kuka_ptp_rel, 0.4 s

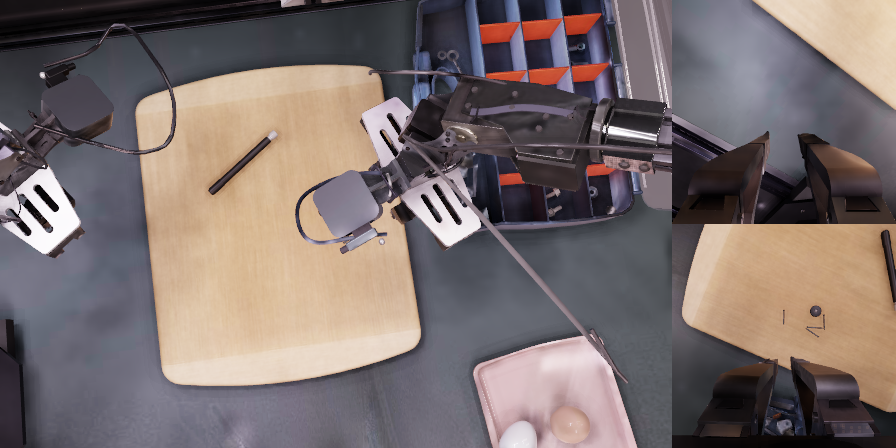R joints -25 15 12 15 54 -56, 151 -54 91, -13 26 -96, 91 41 -1, 11. L joints 45 -14 38 2 64 7, 194 293 123, 0 0 -100, -82 -57 0, 21. Camera 14 24 888, 15 -2 -99, -14 -99 0

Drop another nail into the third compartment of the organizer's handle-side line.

R: PTP_REL {A1 4.45, A2 5.55, A3 -4.57, A4 -0.77, A5 -1.73, A6 3.31}
R: GRIP(12.0)
L: GRIP(21.8)
